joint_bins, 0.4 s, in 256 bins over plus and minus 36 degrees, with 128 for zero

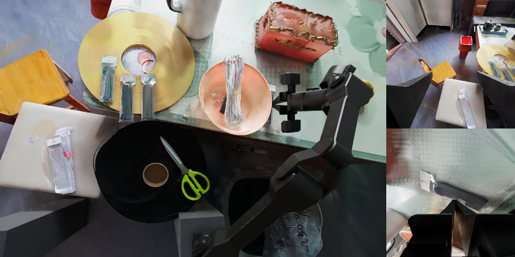R joints -38 146 134 -76 -20 47, 434 -561 39, 24 25 -94, -96 -7 -27, 0. L joints 1 69 74 -44 -1 1, 351 314 287, 78 2 -63, 1 -100 -2, 86. Camera 230 -192 602, 20 -14 -97, -3 -99 14

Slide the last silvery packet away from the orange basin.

128 133 126 132 128 127 0 128 128 128 128 128 128 255
